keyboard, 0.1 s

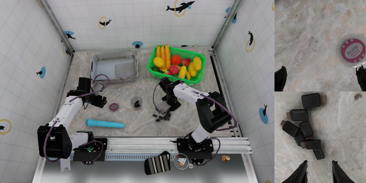R 154 929 394, 1 100 -2, -58 3 81, 32. L -286 873 436, 17 91 36, 91 0 -42, 92. Camera 971, -5 87 49, 100 5 0

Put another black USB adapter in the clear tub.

-
